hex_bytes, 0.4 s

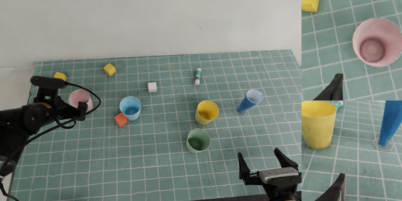R 333 594 101, -3 37 93, 98 -15 10, 100. L -258 543 245, 4 85 53, 99 2 -12, 100. Camera 694, 0 90 44, 100 0 0

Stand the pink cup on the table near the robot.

8008008008008008000008217D98A67F77A57EF000
